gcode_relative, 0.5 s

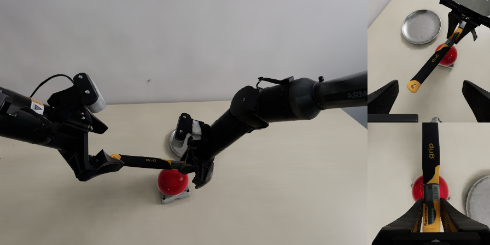R 254 -11 117, 8 57 -82, 99 -17 -2, 25. L 228 144 226, 40 -39 -83, -84 -51 -17, 98. Camera -13 -13 477, 77 0 -64, -2 -100 -3

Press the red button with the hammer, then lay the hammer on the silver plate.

T1 G91 G1 X0.0 Y0.0 Z0.0 A0.0 B0.0 C0.0 S0.0
T2 G91 G1 X-0.3 Y0.0 Z-0.1 A0.0 B0.0 C-0.1 S99.6
